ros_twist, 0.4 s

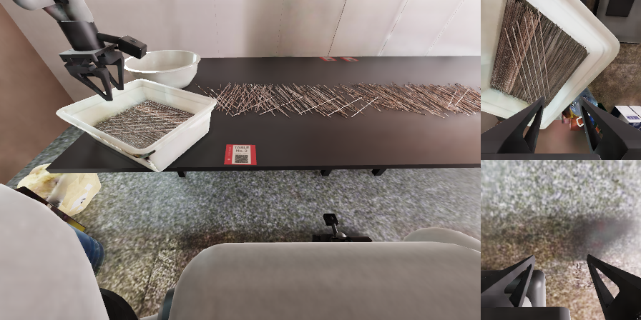R 304 -290 -351, 37 0 -93, 0 -100 0, 89. L 478 372 212, 0 0 -100, -100 -6 0, 59. Base. Camera 64 61 389, 70 0 -71, -1 -100 0

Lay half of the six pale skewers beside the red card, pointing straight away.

right_twist: {linear: {x: 0.000, y: 0.000, z: 0.000}, angular: {x: 0.00, y: 0.00, z: 0.00}}
right_gripper: {position: 0.089}
left_twist: {linear: {x: 0.000, y: 0.000, z: 0.000}, angular: {x: 0.00, y: 0.00, z: 0.00}}
left_gripper: {position: 0.060}
cmd_vel: {linear: {x: 0.051, y: -0.006}, angular: {z: 0.000}}
